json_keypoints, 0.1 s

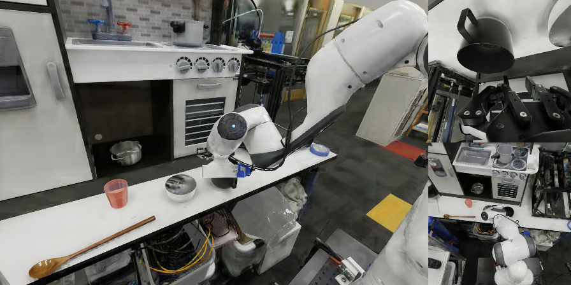R 608 79 145, 60 -37 -71, 53 85 0, 36. Camera 91 537 585, 66 -58 -48, -63 -77 8
{"arm": {"points": [536.0, 123.7, 229.8, 593.1, 55.3, 144.6, 622.8, 103.0, 144.8]}}

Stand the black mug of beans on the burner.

{"arm": {"points": [542.5, 120.0, 211.9, 599.6, 51.7, 126.7, 629.1, 99.0, 126.7]}}
